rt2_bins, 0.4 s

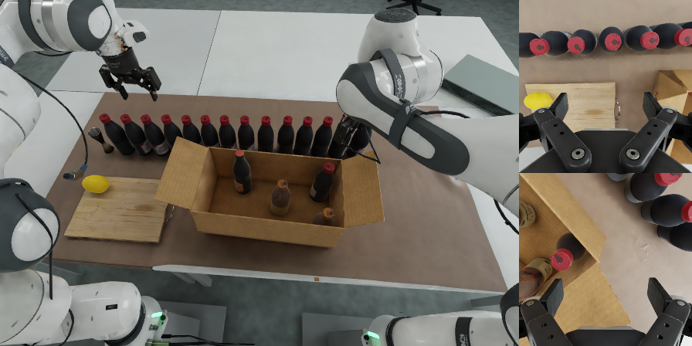R 490 -222 281, 0 -4 -100, 75 -66 3, 88. L 556 399 333, -1 1 -100, -2 -100 -1, 87. Camera -7 -3 871, 52 5 -85, 7 -100 -1

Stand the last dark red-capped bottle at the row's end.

0 105 145 110 128 128 131 0 128 128 128 128 128 128 0
